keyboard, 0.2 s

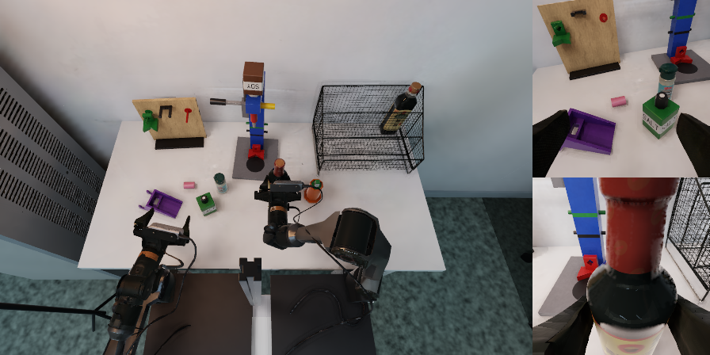R 52 829 417, 4 34 94, 100 -2 -3, 62. L -269 806 282, 13 35 93, 97 13 -19, 100. Camera 965, 2 89 46, 100 -2 0

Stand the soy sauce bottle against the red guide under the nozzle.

R> x14 L> d2 r2 w1 e1 x4
